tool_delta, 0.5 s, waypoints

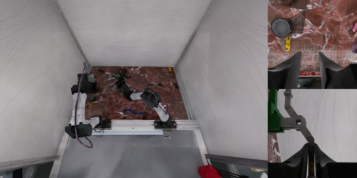R -123 786 607, -48 -5 87, 0 -100 -6, 10. L -330 736 415, -1 82 57, 100 0 1, 28. Camera 964, 1 86 51, 100 -1 0

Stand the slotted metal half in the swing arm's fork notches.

R497504504499497500515 L500500500500500500499
